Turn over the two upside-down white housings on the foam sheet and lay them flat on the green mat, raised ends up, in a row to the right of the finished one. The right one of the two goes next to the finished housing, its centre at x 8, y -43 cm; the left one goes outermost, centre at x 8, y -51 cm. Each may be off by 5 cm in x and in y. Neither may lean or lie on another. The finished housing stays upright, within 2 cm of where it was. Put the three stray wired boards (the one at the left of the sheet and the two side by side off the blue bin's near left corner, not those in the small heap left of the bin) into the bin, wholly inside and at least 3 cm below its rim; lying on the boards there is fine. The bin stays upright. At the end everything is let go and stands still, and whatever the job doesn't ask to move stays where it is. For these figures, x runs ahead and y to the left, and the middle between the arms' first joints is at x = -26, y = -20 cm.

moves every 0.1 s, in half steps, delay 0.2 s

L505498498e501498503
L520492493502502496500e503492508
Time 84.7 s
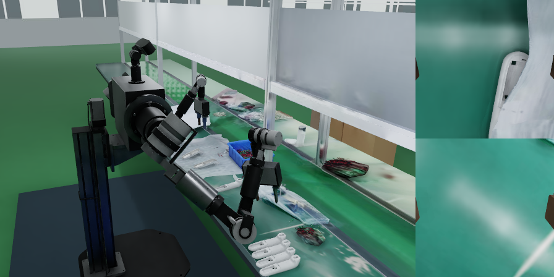C520 R561696596522597510587485452074e530692545 L490691823502600501541500409075e446685806

L538484487503504493500e506484518
L554476479504504491500e509476525
L563472468503506488500e512468533
L567470454501508487500e512462540
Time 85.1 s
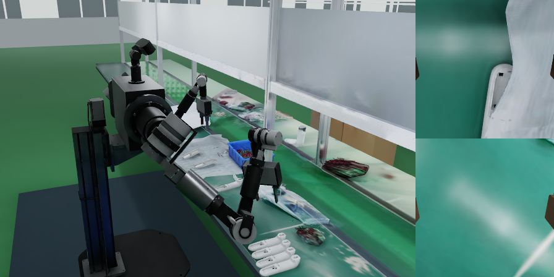C520 R561696596522597510587485452074e530692545 L496689820506600502539500408075e446683808

L564472440498506490500e513456542
L553478429496504494500e514450545
L542486420494504500500e511446546
L525496413490502504500e511440548
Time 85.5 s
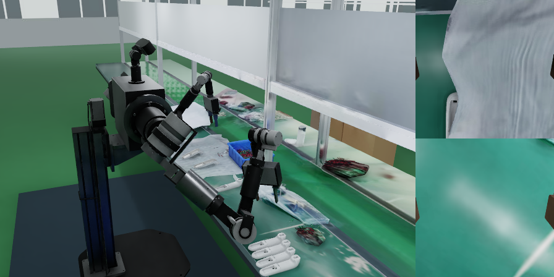C520 R561696596522597510587485452074e530692545 L512683806515599500535495406075e449673818

L504506411487496510500e507440546
L484516413489492517500e506440544
L468524420489488521500e503440540
L455528432489484526500e499442539
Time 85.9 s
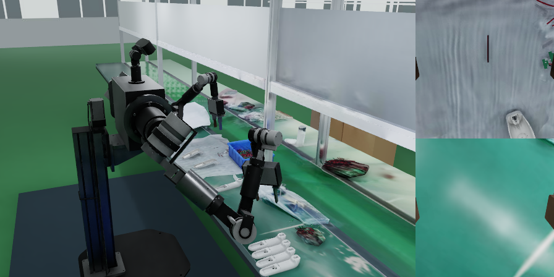C520 R561696596522597510587485452074e530692545 L514684789509599492537489408075e451662826

L444530442490480528500e498446536
L441528454492476529500e496450531
L442524463495476528500e496454526
L447520472496478526500e495460522
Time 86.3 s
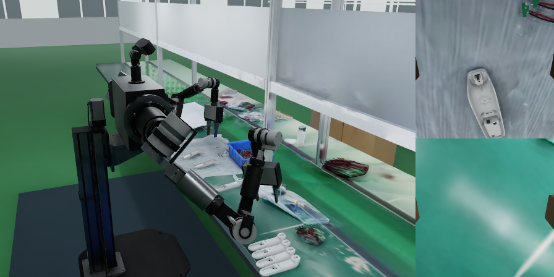C520 R561696596522597510587485452074e530692545 L502691772489598482554491416075e451650835

L454516481497482523500e495468517
L466510488499486517500e497478512
L481504494501490509500e498488506
L494502498e498496504
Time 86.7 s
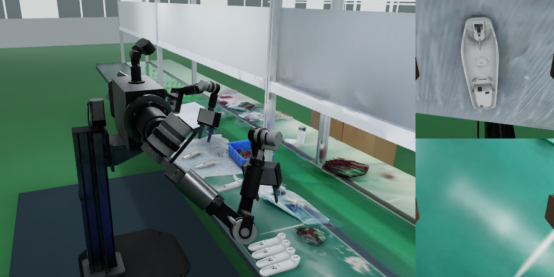C520 R561696596522597510587485452074e530692545 L492694767475594477566499425075e450643838

hold
hold
hold
hold
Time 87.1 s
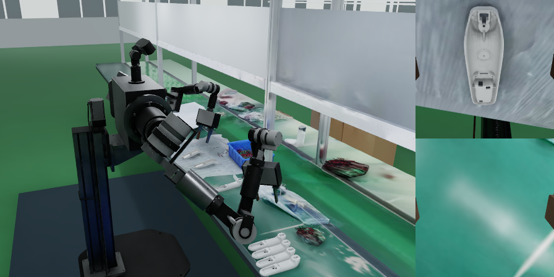C520 R561696596522597510587485452074e530692545 L492694767475594477568500426075e450642839

L488508488500502500475
L473516476500502500475
L460538466500500500491e488572482
L451556460e482600471
L467554469
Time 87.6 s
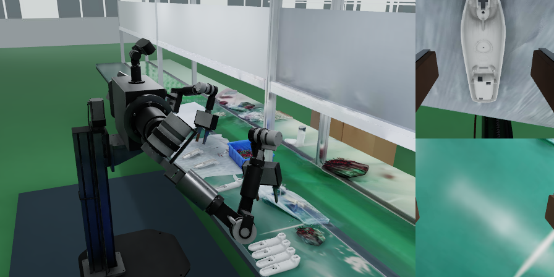C520 R561696596522597510587485452074e530692545 L488697764475594478567500426052e449645838

L485544485
L492536492e487560473
L495530496e486568466
L496516494497502501476
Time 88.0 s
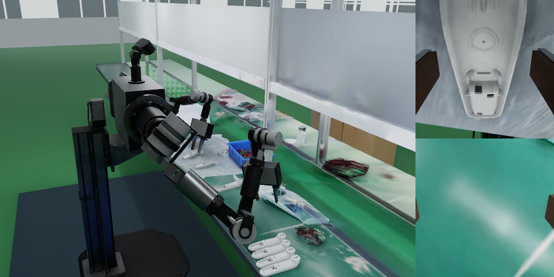C520 R561696596522597510587485452074e530692545 L482708759475594478567501426051e446660834

L499504497499502502476
L500500500500500500491
L500500500500500500493
L500500500500500500493
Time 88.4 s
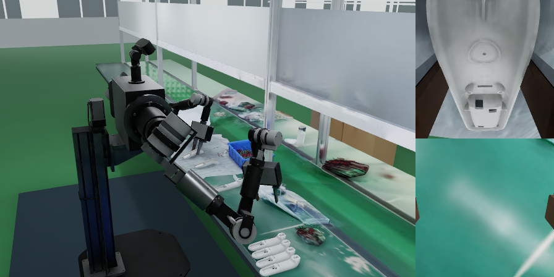C520 R561696596522597510587485452074e530692545 L482710758474594477567500426035e444666831

L500500500500500500493
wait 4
L502478494
L506456490
L525432467488506486490e523506471
L540414445478512476490e523512464
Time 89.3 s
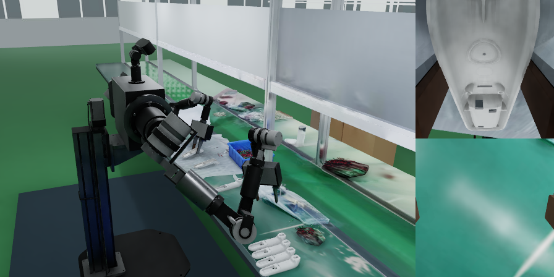C520 R561696596522597510587485452074e530692545 L482706757474594477567501426035e446666829

L547414428469516470490
L554414423463518463490
L554418421461520462490
L554420421463520463490
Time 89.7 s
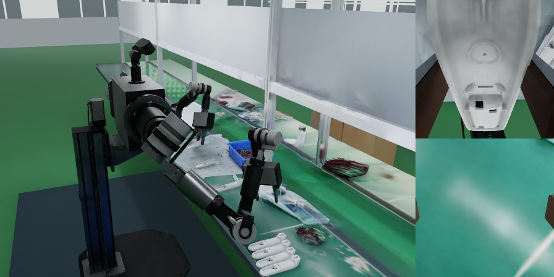C520 R561696596522597510587485452074e530692545 L491689745489592461557474422035e450666824

L555422419463520463490
L556422417461520462490
L554424416463518463490e512516466
L554426416463518463490e513516462
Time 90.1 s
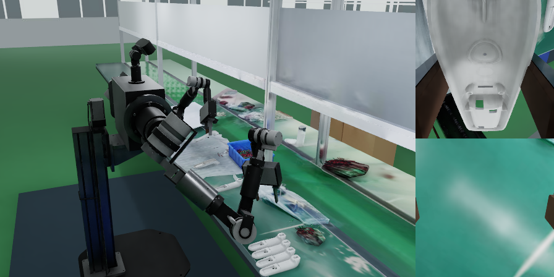C520 R561696596522597510587485452074e530692545 L505669725508575434528435430035e453670817

L556426417463520463490
L556426417463520463490
L553422418461520462490
L551420419461520464490
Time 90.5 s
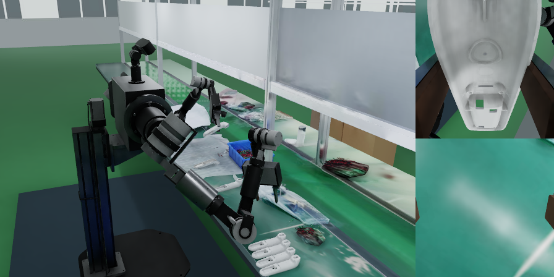C520 R561696596522597510587485452074e530692545 L515655709514553416500416446035e456673808

L548420425464518466490
L544420430466518467490
L528436453475514477490e522482468
L513456479484508487490e514480502
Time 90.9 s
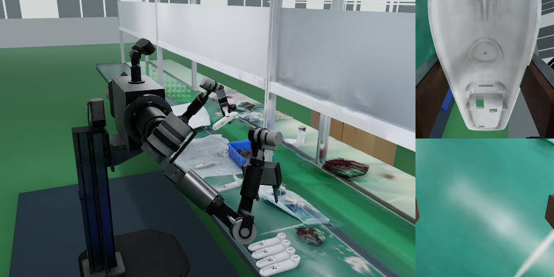C520 R561696596522597510587485452074e530692545 L527638692512524404469409474035e461676793

L505480493494504493490
L501496498
hold
hold
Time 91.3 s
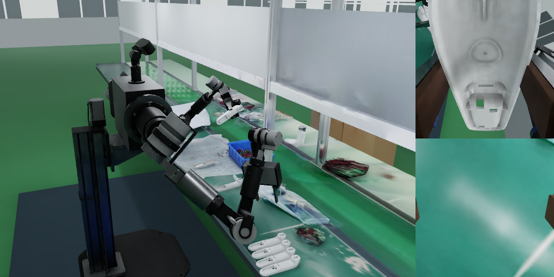C520 R561696596522597510587485452074e530692545 L529630687508513401459410485035e464673789

hold
R499500508502498501500e501500503
R498498532509494504500e504498510
R494494560516492509500e509496519
R487488588523488514500e516494530
R479480613531484519500e516494539
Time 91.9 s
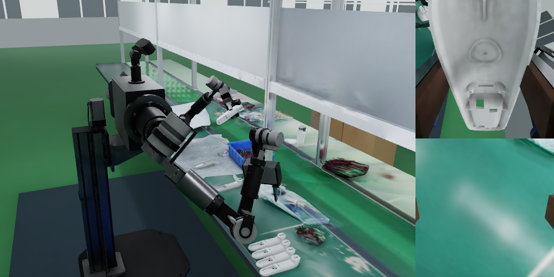C520 R560695602520597516588489454074e531692546 L529630688508513401459410485035e464673789

R466468629537482526500e518492544
R453454639539480531500e521488550
R444436641541482536500e522486552
R435418637543484542500e521484554
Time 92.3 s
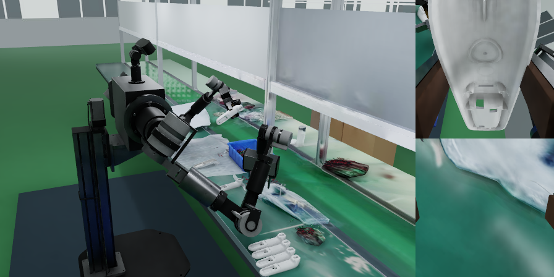C520 R554689627500591541593515466074e535690555 L529630688508513401459410485035e464673789

R430402627541484547500e520482556
R430390612537486552500e520478556
R436380597532486554500e519478553
R447378580528488553500e516478550
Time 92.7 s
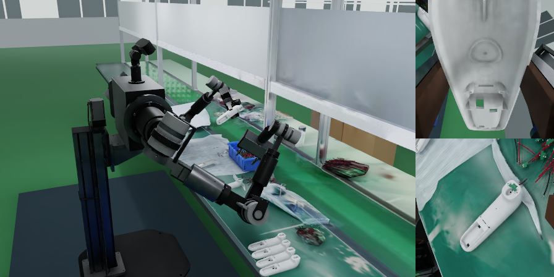C520 R540670656466568565584553488074e539687566 L529630687508513401459410485035e464673789

R460384561522490550500e512480544
R469394548518490546500e510482539
R481412535513492538500e509484532
R490436524508494527500e505488524
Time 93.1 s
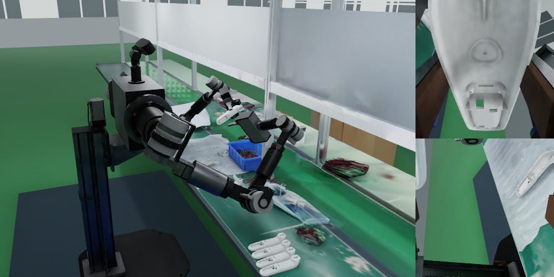C520 R529644672439534572556582508074e542683576 L529630687508513401459410485035e464673789

R495462513505498515500e503492514
R498486506e502498505
hold
hold
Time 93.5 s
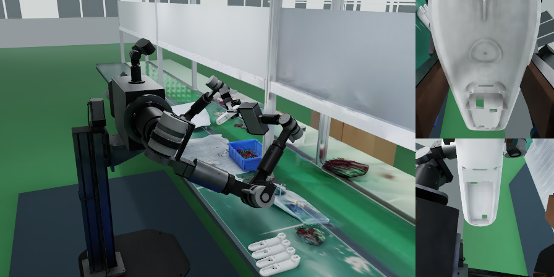C520 R527632677433519571541590514074e543680580 L529630687508513401459410485035e464673789

hold
hold
R488504512500500500476
R474508526500500500476
R467510532500498500490
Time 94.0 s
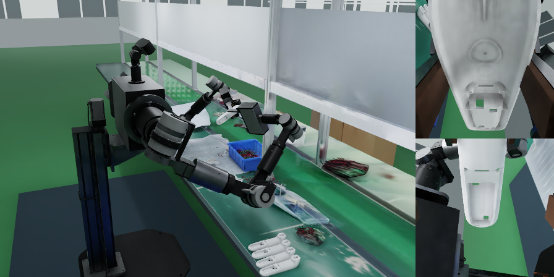C520 R526632678433519571541590515060e543681581 L529630687508513401459410485035e464673789

R467510532
R474508526e479514530
R481506520e480512528
R489500511499500502476
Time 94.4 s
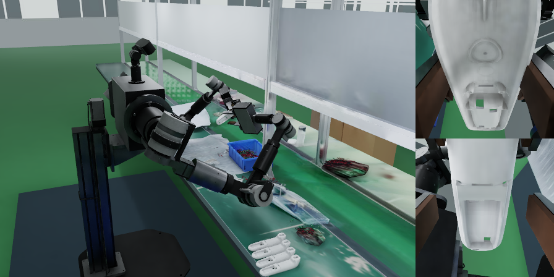C520 R520635684432520571541590515051e540682585 L529630687508513401459410485035e464673789

R497500503499500502476
R500500500500500500490
R500500500500500500493
R500500500500500500494
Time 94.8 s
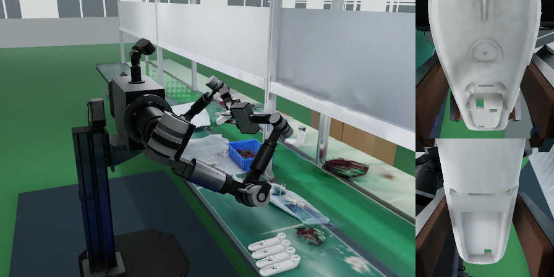C520 R519635686432519571541590514034e538684588 L529630687508513401459410485035e464673789

R500500500500500500494
R500500500500500500504
hold
hold
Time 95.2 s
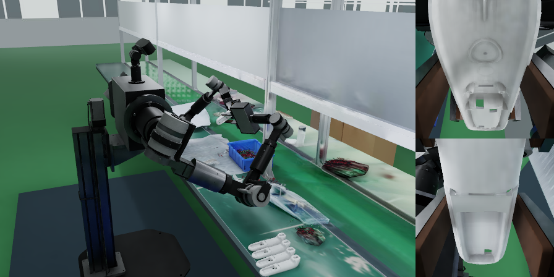C520 R519635686432519571541590514034e538684588 L529630687508513401459410485035e464673789

hold
L500500500498500499516
L500500500498500499516
L500500500500500500507
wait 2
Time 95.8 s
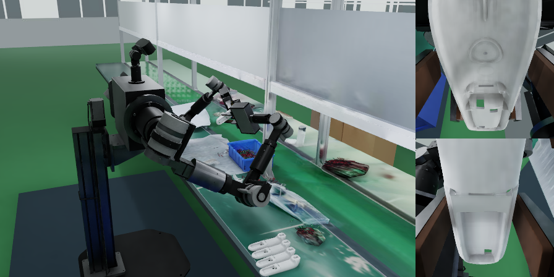C520 R519635686432519571541590514034e538684588 L529630687508512401459410485050e464673790

hold
R509504482 L497504523501498503500
R520508463498502499500 L493508543503498503500
R525532435473508491500 L487534562524490514500
R523556412452512485500 L483558573545480527500e497446602
R520568404446514480500e538466440 L479574571552478530500e500432600
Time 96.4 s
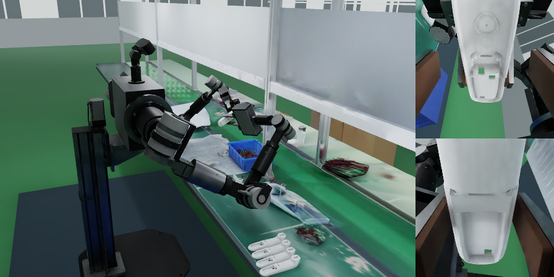C520 R521637679433524570542590509034e540683584 L528632694509517402463409480050e463672795

R516576405444516479500e528470453 L477584566556478532500
R511578410444516479500 L476588557556476532500
R509582411443516481500 L476590553554476531500
R507584416445516482500 L476590548552478530500
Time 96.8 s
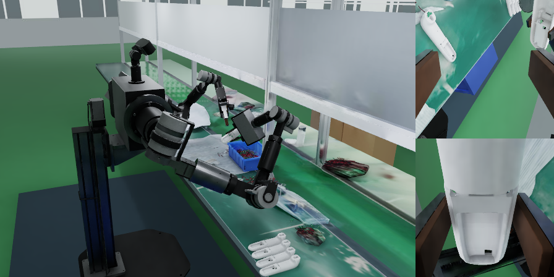C520 R525653659446560559553579468034e547677572 L523649708515557419492419442050e463659812

R505590415443514481500e503498499 L476592547554478531500
R503592419443514481500e494510515 L476592542553478533500e532486448
R498594426445514482500 L475592539553478533500e532508427
R499600430443514481500 L475592529550480531500
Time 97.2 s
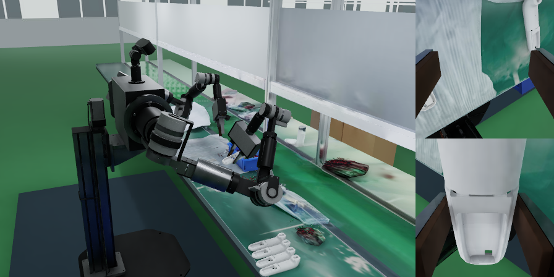C520 R526675638465590527556543429034e550674567 L517673721506590458525457413050e469647811

R499602435441514480500e480530518 L478588528549480529500
R498598452458510487500e469544507 L486564518535486521500e515524433
R495594470476506495500 L492540508521492513500e504542437
R499570482488502497500 L494520498508496508500
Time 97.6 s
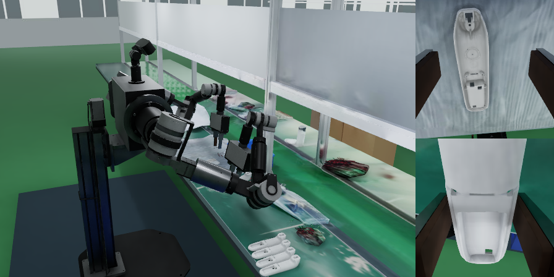C520 R526694625477597495552507415034e548677568 L513689727492599488542492410050e474648799

R498546495 L499504497
R499534497 Le494532474
R501530498e479524493 Le492538466
R500516500500500500514e483520499 L498502495
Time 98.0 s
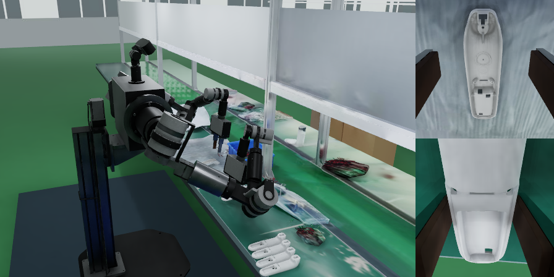C520 R526707622479597488551500414034e543683564 L512693727487599494545500411050e474653792

R497504501500500500511
hold
hold
hold
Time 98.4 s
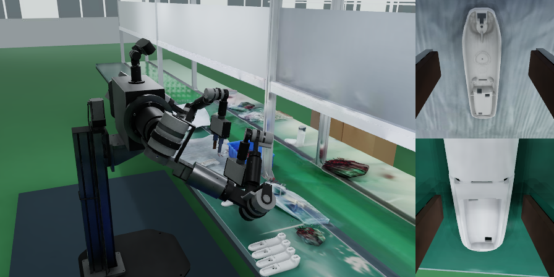C520 R526710622479597488551500414045e541686564 L512693727487599493544500410050e473656789

hold
hold
hold
hold
